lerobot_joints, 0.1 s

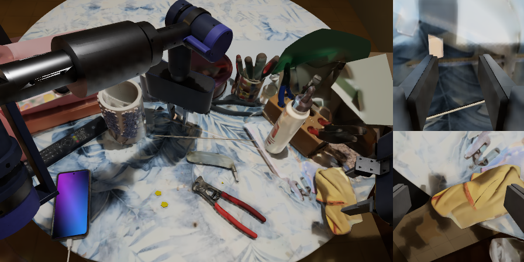R joints 114 -99 -85 -110 -3 128 -51, 351 -201 150, 7 12 -99, 89 -45 0, 72. L joints 24 92 -15 -31 -65 74 -22, 616 116 25, 2 -1 -100, -44 -90 0, 30. Camera 212 146 618, 51 -11 -85, -8 -99 8
{"right_j1.pos": 114.0, "right_j2.pos": -99.1, "right_j3.pos": -85.3, "right_j4.pos": -110.3, "right_j5.pos": -3.0, "right_j6.pos": 127.8, "right_j7.pos": -51.0, "right_grip.pos": 81, "left_j1.pos": 24.4, "left_j2.pos": 92.0, "left_j3.pos": -15.2, "left_j4.pos": -30.8, "left_j5.pos": -65.1, "left_j6.pos": 74.5, "left_j7.pos": -22.1, "left_grip.pos": 33}

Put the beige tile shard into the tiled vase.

{"right_j1.pos": 114.0, "right_j2.pos": -99.1, "right_j3.pos": -85.3, "right_j4.pos": -110.3, "right_j5.pos": -3.0, "right_j6.pos": 127.8, "right_j7.pos": -51.0, "right_grip.pos": 79, "left_j1.pos": 24.5, "left_j2.pos": 90.7, "left_j3.pos": -15.6, "left_j4.pos": -31.1, "left_j5.pos": -64.8, "left_j6.pos": 72.7, "left_j7.pos": -21.2, "left_grip.pos": 33}
